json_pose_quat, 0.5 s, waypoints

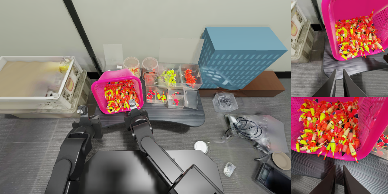R 467 78 69, 73 27 -63, 34 -94 -1, 12. L 417 229 131, 80 -4 -59, -5 -100 0, 12. Base. Camera 216 23 656, 50 -1 -87, -1 -100 0
{"right": {"position": [0.467, 0.078, 0.069], "rotation": [0.078, -0.889, -0.153, -0.424], "gripper": 0.012}, "left": {"position": [0.417, 0.229, 0.131], "rotation": [0.009, 0.892, -0.022, 0.451], "gripper": 0.012}, "base": [0.000, 0.000, 0.000]}

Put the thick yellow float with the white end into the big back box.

{"right": {"position": [0.473, 0.092, 0.051]}, "left": {"rotation": [0.007, 0.894, -0.025, 0.448]}}
